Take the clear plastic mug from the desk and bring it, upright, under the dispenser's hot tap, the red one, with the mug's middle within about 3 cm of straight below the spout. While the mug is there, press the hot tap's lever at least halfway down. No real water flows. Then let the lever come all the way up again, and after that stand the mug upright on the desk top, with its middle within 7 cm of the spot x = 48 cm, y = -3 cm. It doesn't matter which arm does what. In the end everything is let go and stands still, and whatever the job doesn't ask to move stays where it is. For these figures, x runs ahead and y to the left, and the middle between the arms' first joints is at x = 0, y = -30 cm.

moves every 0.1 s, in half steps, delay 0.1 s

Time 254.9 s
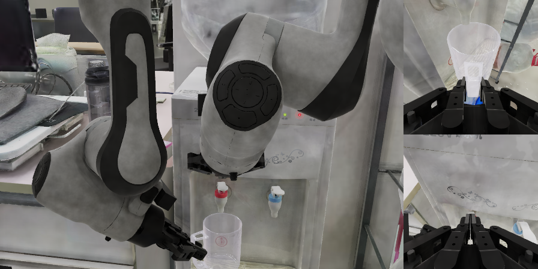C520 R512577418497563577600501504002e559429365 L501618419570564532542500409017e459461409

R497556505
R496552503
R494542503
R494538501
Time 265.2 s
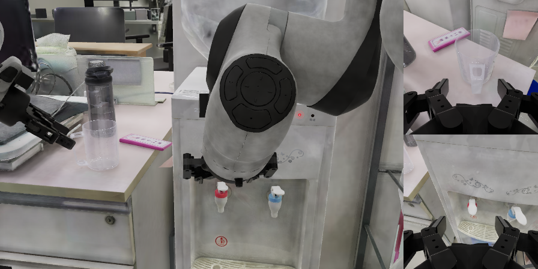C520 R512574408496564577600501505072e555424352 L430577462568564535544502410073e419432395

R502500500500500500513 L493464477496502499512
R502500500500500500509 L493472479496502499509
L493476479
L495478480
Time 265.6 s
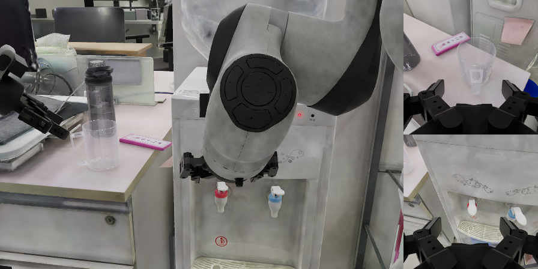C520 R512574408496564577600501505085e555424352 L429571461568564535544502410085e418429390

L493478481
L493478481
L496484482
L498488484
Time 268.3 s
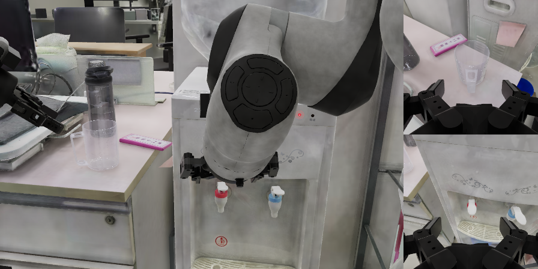C520 R512574408496564577600501505085e555424352 L427568458569564534544500410085e416426385

done
